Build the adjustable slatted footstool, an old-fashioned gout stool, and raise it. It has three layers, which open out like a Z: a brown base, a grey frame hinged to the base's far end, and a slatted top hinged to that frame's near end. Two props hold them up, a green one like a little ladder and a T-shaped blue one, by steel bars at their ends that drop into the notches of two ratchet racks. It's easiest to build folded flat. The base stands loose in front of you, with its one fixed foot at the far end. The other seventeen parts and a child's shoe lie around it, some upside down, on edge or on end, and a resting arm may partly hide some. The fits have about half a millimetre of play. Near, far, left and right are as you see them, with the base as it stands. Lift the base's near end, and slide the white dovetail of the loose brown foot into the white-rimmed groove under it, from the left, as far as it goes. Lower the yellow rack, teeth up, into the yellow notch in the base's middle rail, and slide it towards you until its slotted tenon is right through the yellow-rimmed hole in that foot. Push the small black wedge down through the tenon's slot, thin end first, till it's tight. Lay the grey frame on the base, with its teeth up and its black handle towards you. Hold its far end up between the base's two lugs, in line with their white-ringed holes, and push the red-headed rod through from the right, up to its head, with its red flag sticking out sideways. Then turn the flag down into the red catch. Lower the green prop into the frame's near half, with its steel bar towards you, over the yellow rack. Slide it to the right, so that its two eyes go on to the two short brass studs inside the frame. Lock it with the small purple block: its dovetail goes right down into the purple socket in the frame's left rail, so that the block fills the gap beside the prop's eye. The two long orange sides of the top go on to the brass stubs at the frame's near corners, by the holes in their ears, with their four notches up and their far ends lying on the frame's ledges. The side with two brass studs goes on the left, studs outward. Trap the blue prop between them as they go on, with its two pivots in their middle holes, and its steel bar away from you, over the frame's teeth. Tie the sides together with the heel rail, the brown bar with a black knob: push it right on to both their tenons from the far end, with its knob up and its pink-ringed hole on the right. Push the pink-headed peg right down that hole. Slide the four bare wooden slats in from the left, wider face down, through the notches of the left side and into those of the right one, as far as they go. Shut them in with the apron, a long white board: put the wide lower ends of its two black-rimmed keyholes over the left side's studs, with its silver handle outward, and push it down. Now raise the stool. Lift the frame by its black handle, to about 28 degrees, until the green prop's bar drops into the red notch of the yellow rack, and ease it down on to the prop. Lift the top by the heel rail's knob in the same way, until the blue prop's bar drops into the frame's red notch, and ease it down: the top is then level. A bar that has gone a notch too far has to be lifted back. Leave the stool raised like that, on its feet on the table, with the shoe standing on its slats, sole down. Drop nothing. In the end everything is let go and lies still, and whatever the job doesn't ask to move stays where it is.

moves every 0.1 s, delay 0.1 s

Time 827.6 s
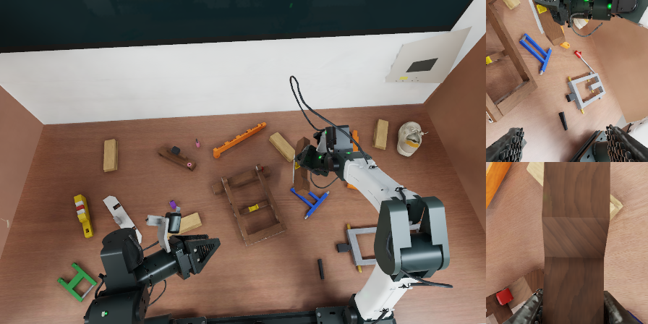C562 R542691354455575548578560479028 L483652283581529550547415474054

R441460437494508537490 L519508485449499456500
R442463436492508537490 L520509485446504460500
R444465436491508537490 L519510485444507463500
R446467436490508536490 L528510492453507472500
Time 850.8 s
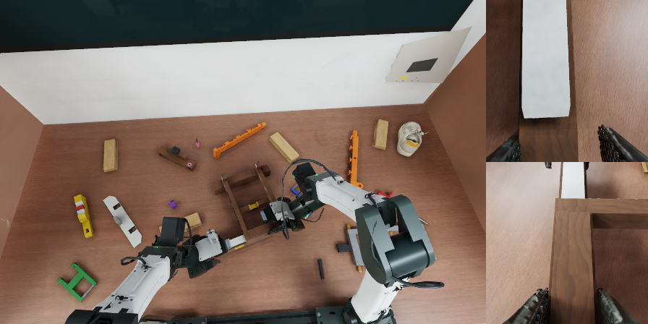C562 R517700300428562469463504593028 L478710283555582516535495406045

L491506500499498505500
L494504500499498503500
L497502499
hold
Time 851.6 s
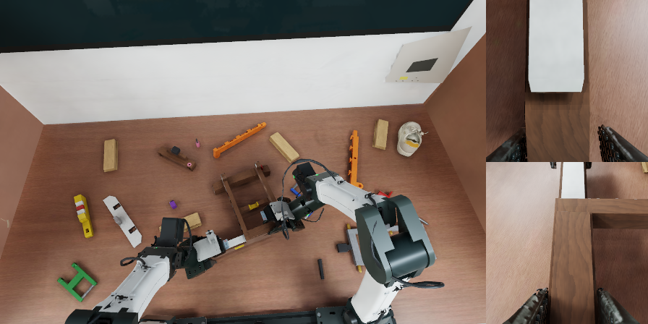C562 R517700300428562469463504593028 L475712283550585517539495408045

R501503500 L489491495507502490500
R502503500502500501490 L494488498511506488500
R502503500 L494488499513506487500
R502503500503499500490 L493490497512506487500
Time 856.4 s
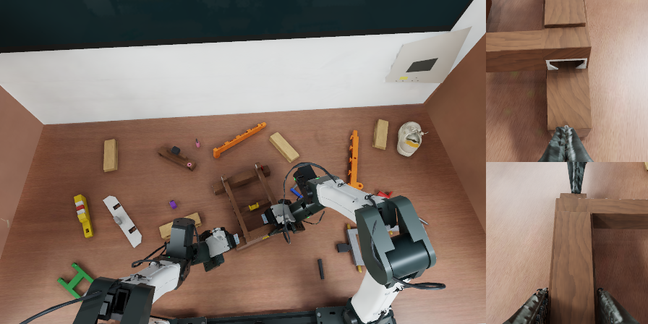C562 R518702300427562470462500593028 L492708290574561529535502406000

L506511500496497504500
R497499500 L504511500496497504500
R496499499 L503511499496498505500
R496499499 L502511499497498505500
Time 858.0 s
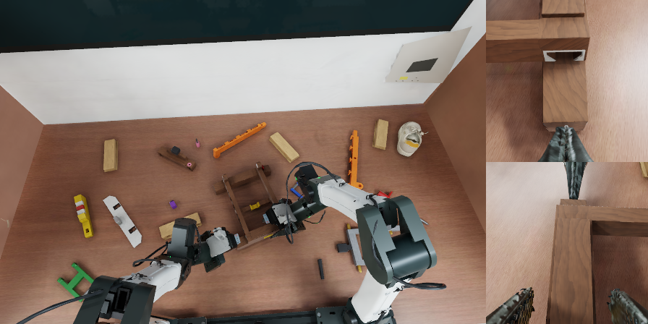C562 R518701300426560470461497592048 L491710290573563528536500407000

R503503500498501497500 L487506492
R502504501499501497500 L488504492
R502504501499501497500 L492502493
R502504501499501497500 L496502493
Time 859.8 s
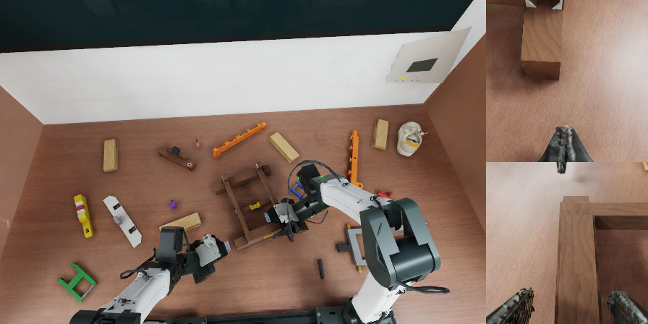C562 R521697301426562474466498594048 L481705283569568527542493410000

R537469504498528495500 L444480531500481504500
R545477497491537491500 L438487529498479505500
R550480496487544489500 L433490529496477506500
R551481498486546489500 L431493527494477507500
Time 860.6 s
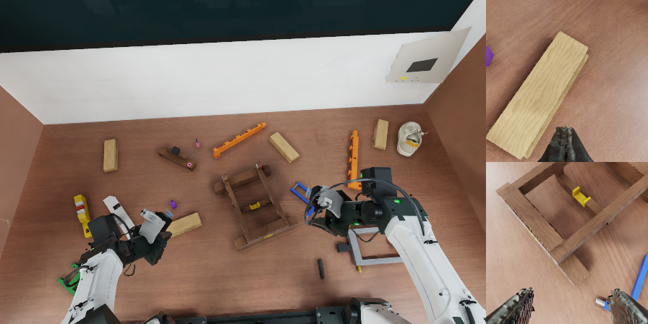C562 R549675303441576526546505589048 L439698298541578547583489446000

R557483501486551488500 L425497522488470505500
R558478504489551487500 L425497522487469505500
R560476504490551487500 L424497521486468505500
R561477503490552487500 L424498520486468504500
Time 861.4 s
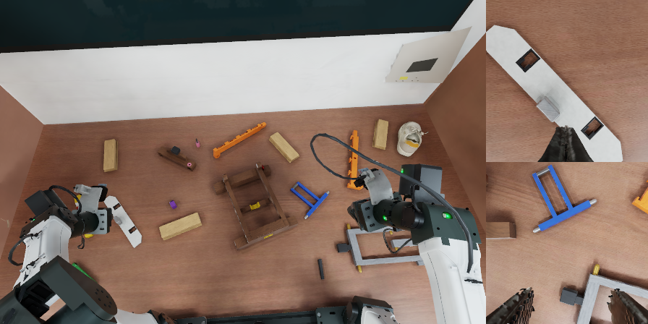C562 R574663305485590541596502529048 L392694312505591541600492505000

R507503500498504498500 L422499517487465505500
R506503500499503499500 L423500516487466506500
R505502500 L441516513491473505500
R503502500 L459532510494481505500
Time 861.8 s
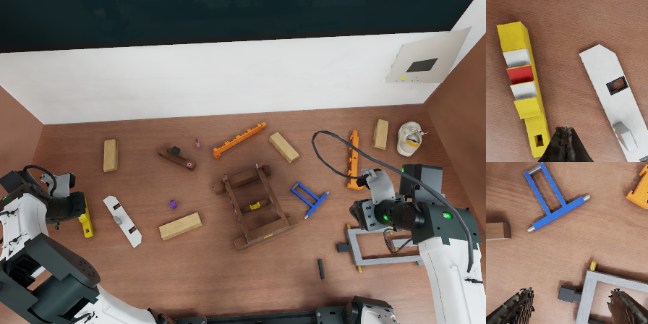C562 R575664305488590541597501526048 L370694318491595530594498535000

L478530504495488502500
L487519502496492502500
L489506503498494503500
L490501505500496503500
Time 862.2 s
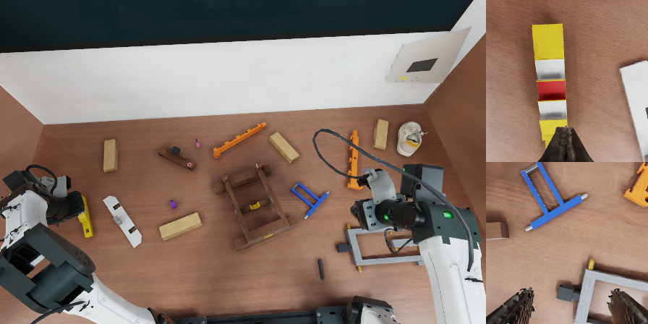C562 R576664305488591541597501525048 L367701317489596525591500542000

L491501505500497503500
L491501505500497503500
L493502504500497502500
L496504503
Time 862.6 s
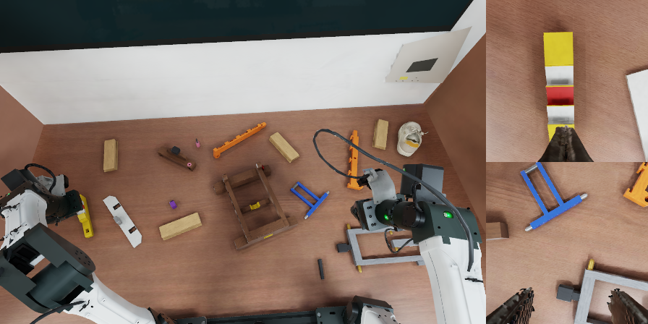C562 R576664305488591541597501525048 L365700318486596525590502544000

L499504501
L500502501
hold
hold
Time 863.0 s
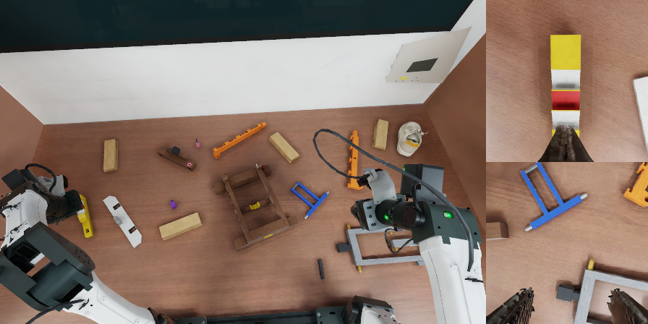C562 R576664305488591541597501525048 L364702318486596524589502545000

hold
L500500500500501500540
L500500500500501500540
L500500500500501500531
L500500501500501500509
hold
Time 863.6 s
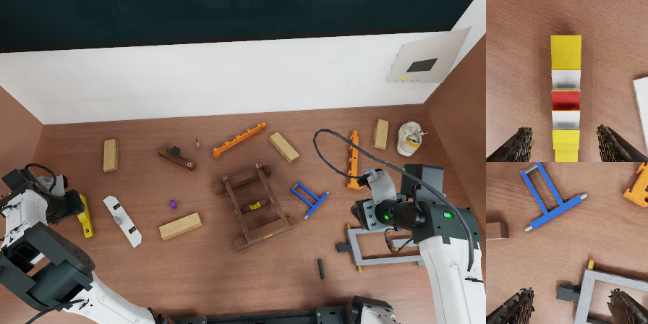C562 R576664305488590541597501525048 L364701318486596524589502545047

hold
hold
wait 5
L500507500
L500515501499500499500
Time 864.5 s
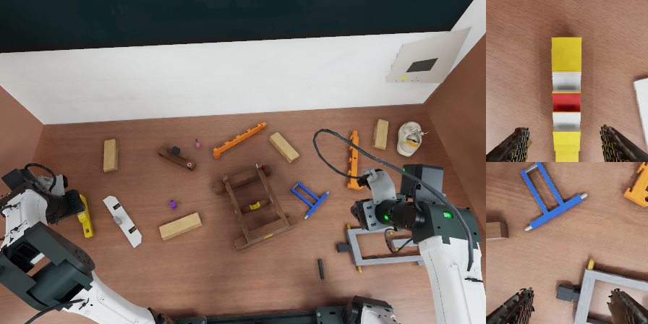C562 R576664305488591541597501525048 L364702318485596524589502545047

L501520501499501498500
L502522500498501497500
L502518500
L502511501
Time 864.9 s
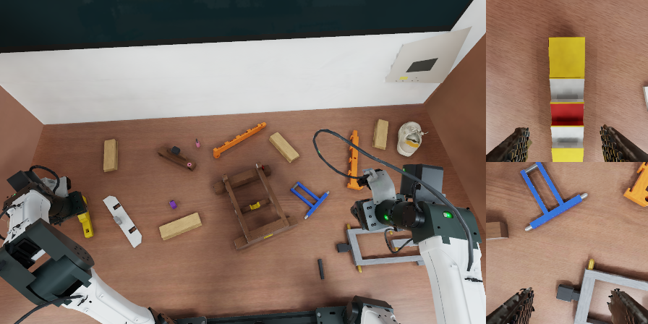C562 R576664305488591541597501525048 L363708319487597523590501544047

L502508501
L502508501
L502512500
L503514499
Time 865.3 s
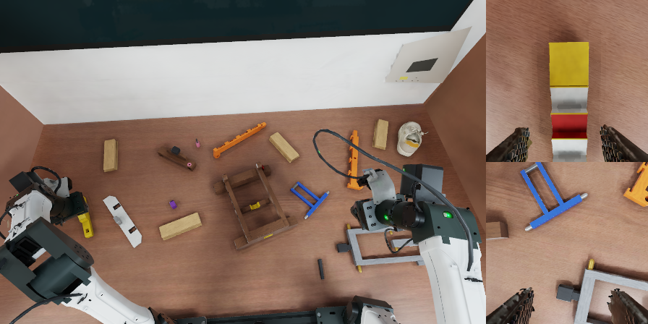C562 R576664305488591541597501525048 L362709320486596524590502544047

L504515498498500497500
L505512497498500497500
L504508498
L503503499
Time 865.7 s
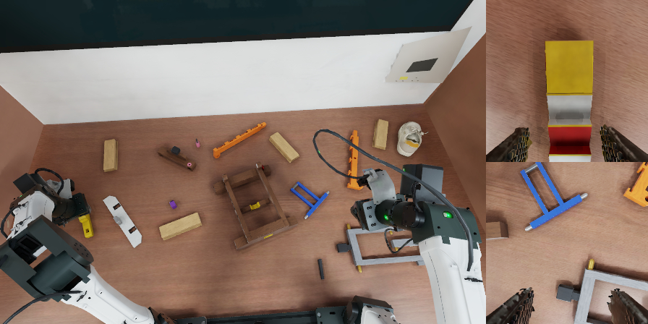C562 R576664305488591541597501525048 L363713319488597522590501544047

L503501499
L503501499
L503501499
L503501499
L503501499
L503501499
L502501499
L502501499
L502501499
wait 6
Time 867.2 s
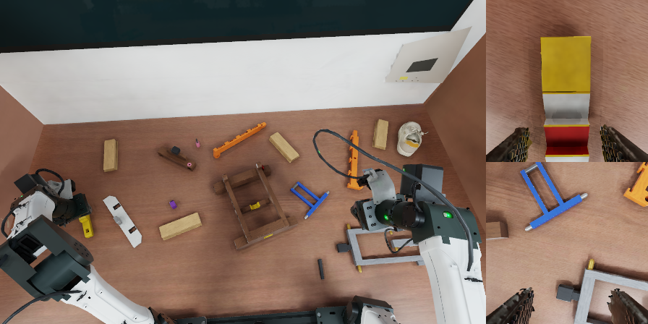C562 R576664305488591541597501525048 L363713319489597522590501544047

hold
hold
hold
L500499500500500500460
L500499500500500500460
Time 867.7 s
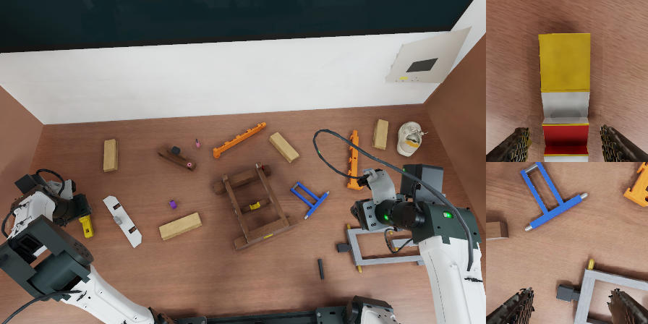C562 R576664305488591541597501525048 L363713319489597522590500544026

L500499500500500500475
L499499500500500501479
L499499500500500501479
L500499500500500500479
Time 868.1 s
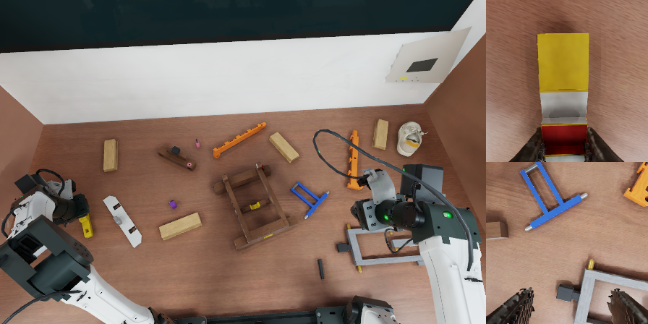C562 R576664305488591541597501525048 L363713319489597522590500544022

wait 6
L500483500
L500467500
L518455503
L532445510505501505490
L551441514507501506490
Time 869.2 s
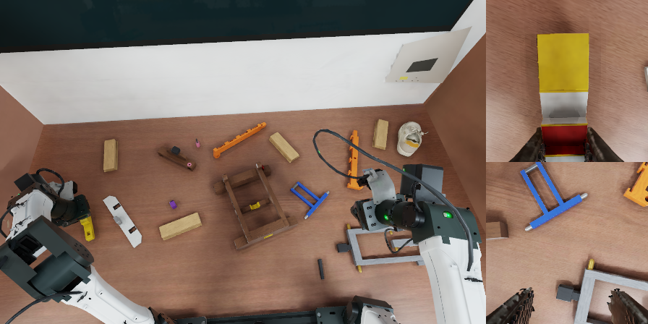C562 R576664305488591541597501525048 L370708317493598518590498543022

L562447512506500505490
L566459508504498503490
L566468505502497502490
L566472504502496502490
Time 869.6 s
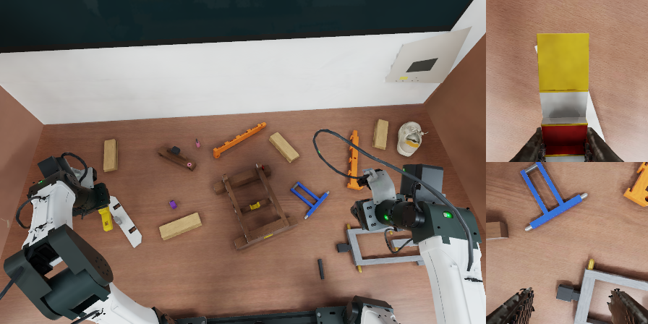C562 R576664305488591541597501525048 L394695321493597522593498538022

L566472504503495502490
L566473504503495502490
L566475504503495502490
L566478505504494502490
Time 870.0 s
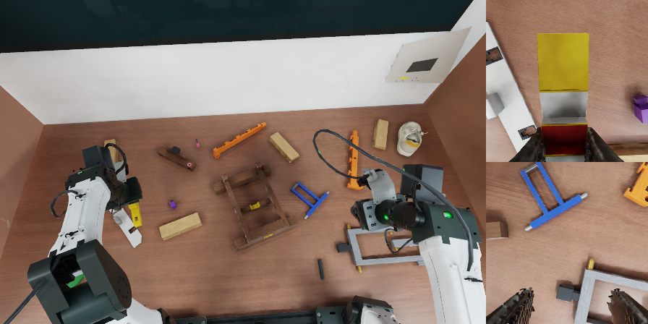C562 R576664305488591541597501525048 L420689323494597522594498535022

L566481504504494502490
L566482504504493502490
L566484504504493502490
L565485506504493502490
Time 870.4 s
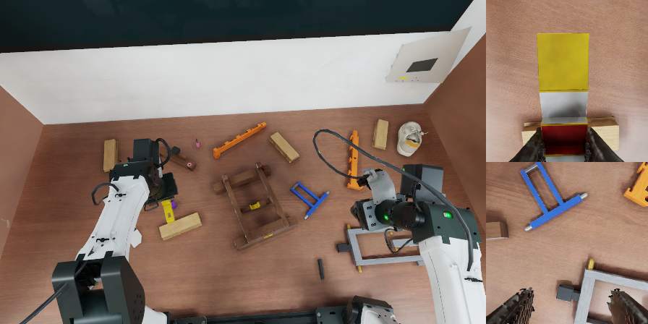C562 R576664305488591541597501525048 L446686324494598521594499533022

L565484509506492501490
L566484514507492501490
L567489515506492501490
L568497513504493501490
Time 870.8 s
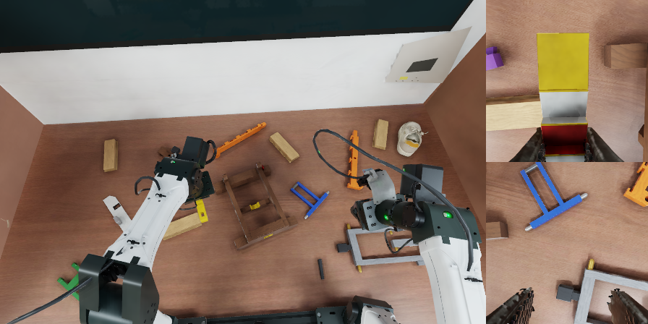C562 R576664305488591541597501525048 L471683324494597522595499532022

L568500513504493501490
L569503514505493501490
L569505515505494500490
L556514513505494500490
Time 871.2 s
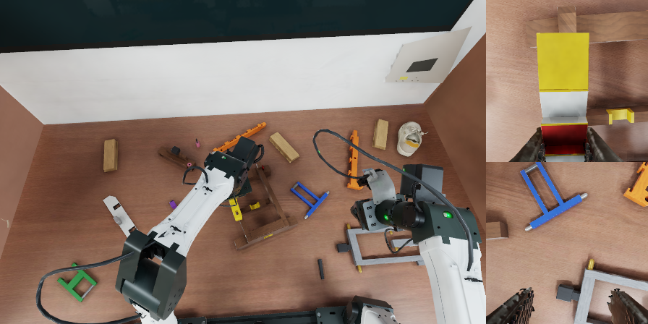C562 R576664305488591541597501525048 L496686326494597522595499531022

L544522511505494500490
L523529509505494501490
L512532509505494501490
L502530505503495502490
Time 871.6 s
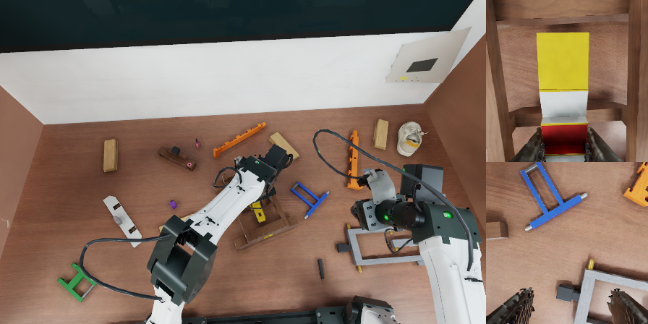C562 R576664305488591541597501525048 L508695328495597524594496534022

L497530499500496504490
L498521500500498503490
L499511502502498502490
L499505504503498502490
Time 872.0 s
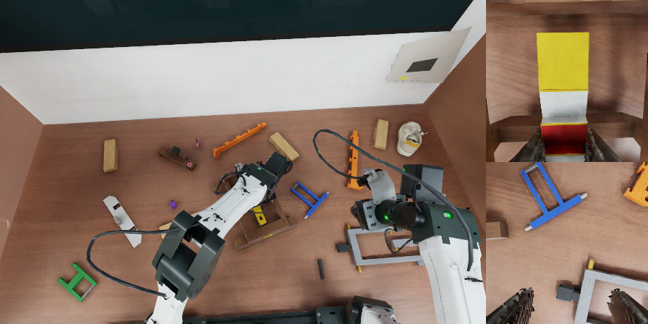C562 R576664305488591541597501525048 L507702326493597522593498535022

L499503504502499502490
L499502504502499502490
L499502504502499502490
L500502504502499502490
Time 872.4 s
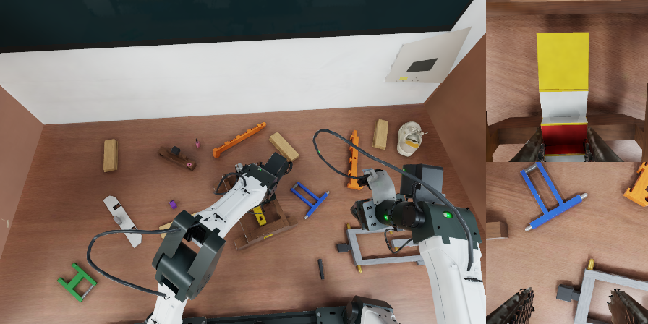C562 R576664305488591541597501525048 L507702326493597523593499536022

L500502504
L500501503
L501498503
L501497502
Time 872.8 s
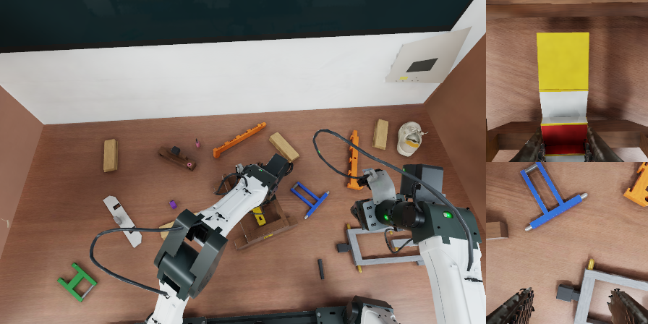C562 R576664305488591541597501525048 L507703327491597523593500537022

L501497502
L502497502
L502497502
L502498502
L501498501
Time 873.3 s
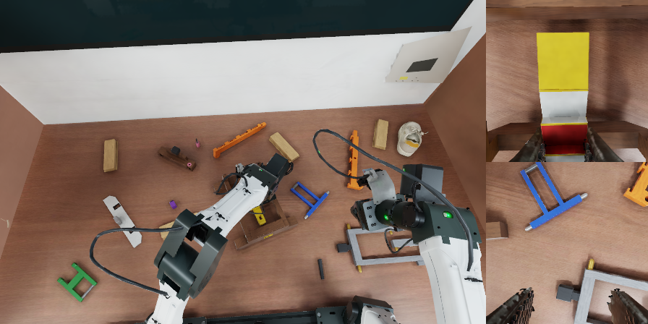C562 R576664305488591541597501525048 L507703327491597524593500537022

hold
hold
L501500501
L501500501501500499490
hold
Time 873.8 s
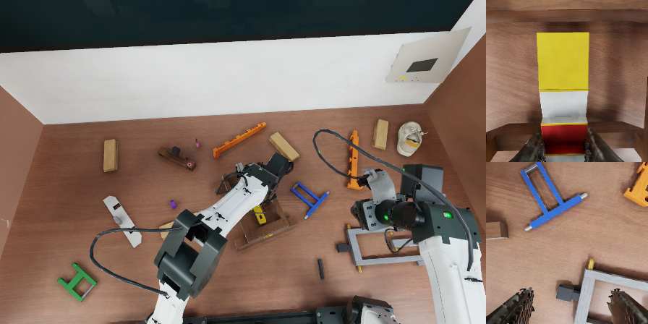C562 R576664305488591541597501525048 L507702328491597525593499537022

hold
L499501498
L499501498
L499501498
L499501498
L499501498
L499501498
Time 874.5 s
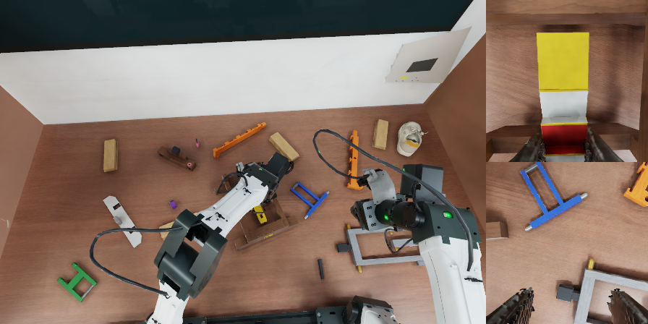C562 R576664305488591541597501525048 L507702328492596525593498537022

hold
hold
hold
hold
